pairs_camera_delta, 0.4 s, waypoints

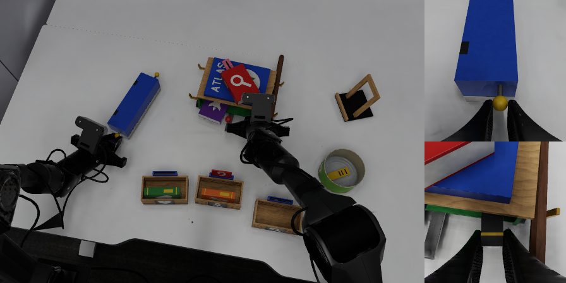R 111 -50 964, 5 -28 96, 100 7 -3, 15. L -248 -5 976, 34 -38 86, 90 40 -17, 12. Camera 944, 0 -38 -92

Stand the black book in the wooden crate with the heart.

R: position x=-10 y=+29 z=-13 rotation rx=+0.0 ry=-0.3 rz=-0.3 grip=-15 | L: position x=+0 y=+0 z=+0 rotation rx=+0.0 ry=+0.0 rz=+0.0 grip=-12
